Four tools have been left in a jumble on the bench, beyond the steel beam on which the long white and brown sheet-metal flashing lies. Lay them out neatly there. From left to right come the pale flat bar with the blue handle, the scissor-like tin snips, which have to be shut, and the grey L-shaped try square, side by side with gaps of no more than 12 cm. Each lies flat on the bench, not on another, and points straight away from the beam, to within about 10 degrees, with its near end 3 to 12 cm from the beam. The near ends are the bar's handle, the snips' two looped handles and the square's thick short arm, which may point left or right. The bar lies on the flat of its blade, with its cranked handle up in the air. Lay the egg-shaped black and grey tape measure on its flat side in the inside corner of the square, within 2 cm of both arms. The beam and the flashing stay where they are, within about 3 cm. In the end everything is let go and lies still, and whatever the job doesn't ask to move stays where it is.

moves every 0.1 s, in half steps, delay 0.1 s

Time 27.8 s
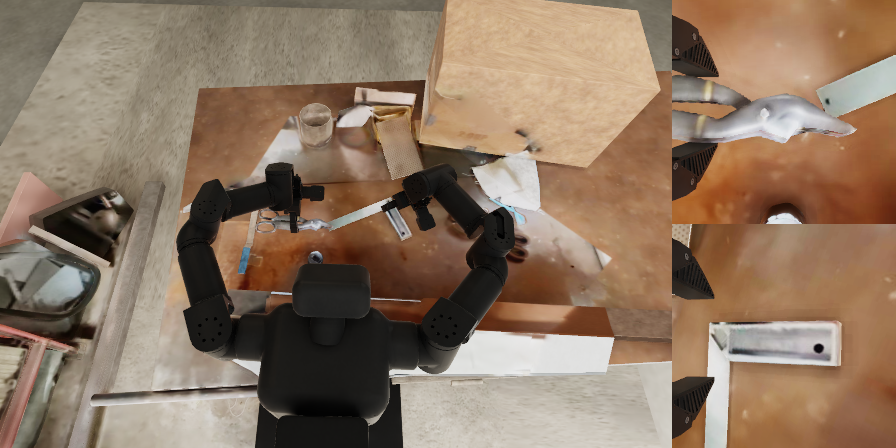C562 R556813439489591539410507458074e598728353 L463819423499600497499497400062e415720368

L508450506
L506478507
L501494504
L501494504
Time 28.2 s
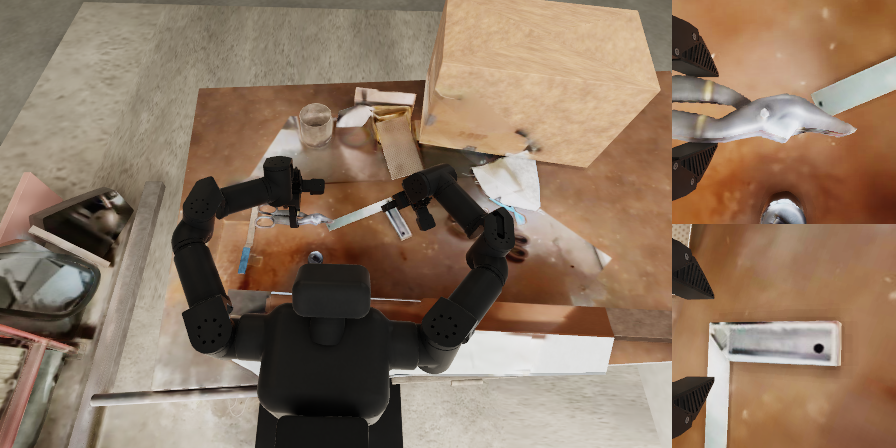C562 R556813439489591539410507458074e598728353 L464813423500600497499497400062e414717367

L501494504
L501494504
L502494506
L502494506
L501494504
L501494504
L501494504
L501494504
L501494504
L503496503
L503496503
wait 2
L499498498504490499490
L499498496506482498490
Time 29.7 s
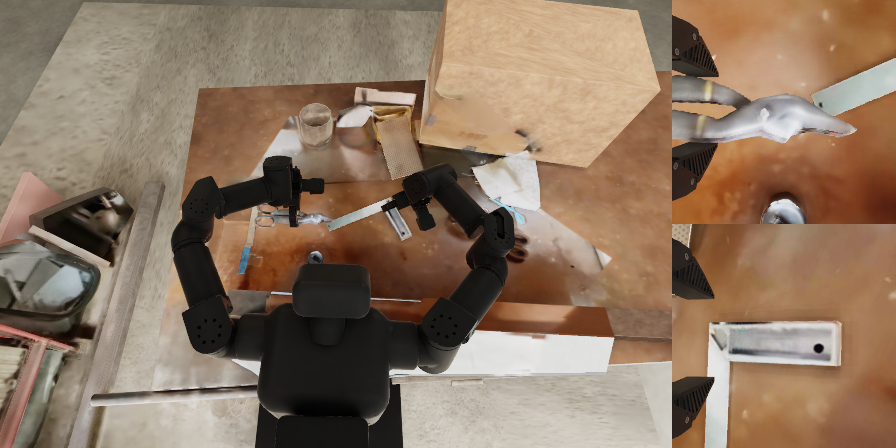C562 R556813439489591539410507458074e598728353 L464813424500600500503500400062e413718367

L498498486505472496490
L497498482507464496490
L497496480507456494490
L498496480507452494490
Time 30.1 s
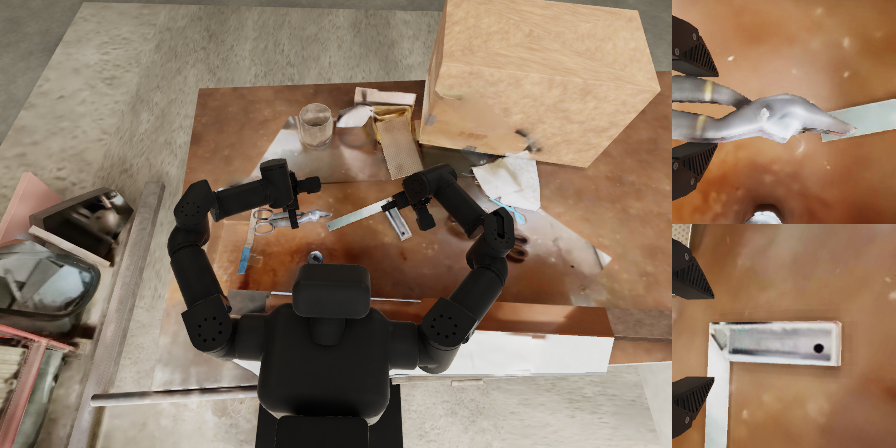C562 R556813439489591539410507458074e598728353 L462812422501600505525504403062e410721365

L498498480506450492490
L502500477506450490490
L502502477501448487490
L489498484502440491490
